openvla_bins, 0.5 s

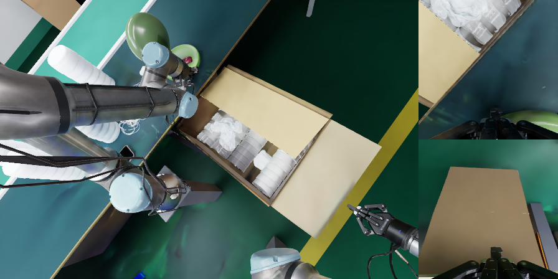R 543 260 699, -41 -25 88, -58 81 -4, 0. L -85 -293 855, 27 -11 96, -95 11 28, 0. Camera 698, -31 -26 -92

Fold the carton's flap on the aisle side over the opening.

116 120 145 128 128 128 0 128 128 128 128 128 128 1
